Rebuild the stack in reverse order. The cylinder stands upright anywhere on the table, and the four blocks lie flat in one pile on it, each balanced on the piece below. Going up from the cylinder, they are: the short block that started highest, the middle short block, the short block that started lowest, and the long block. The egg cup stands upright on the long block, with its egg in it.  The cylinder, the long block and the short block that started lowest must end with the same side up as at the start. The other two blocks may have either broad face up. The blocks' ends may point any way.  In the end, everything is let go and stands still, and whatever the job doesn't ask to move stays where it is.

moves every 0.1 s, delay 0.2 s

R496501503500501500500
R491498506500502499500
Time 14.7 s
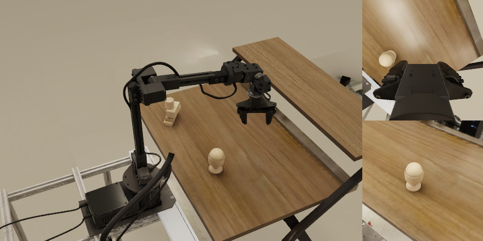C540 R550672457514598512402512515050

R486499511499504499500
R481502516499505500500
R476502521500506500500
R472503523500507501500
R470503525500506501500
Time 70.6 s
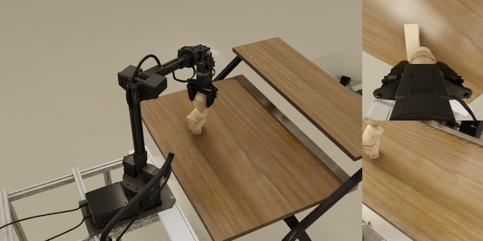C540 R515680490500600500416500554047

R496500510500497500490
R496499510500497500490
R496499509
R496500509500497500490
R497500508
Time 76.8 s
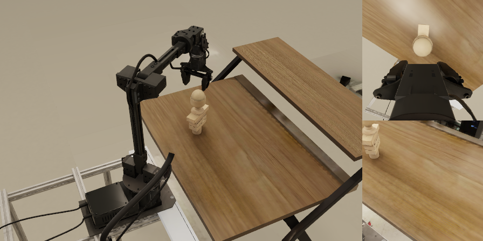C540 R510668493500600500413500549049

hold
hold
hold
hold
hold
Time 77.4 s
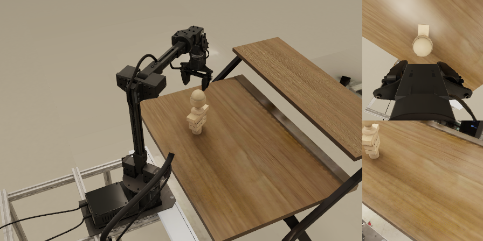C540 R510668493500600500413500549049

done
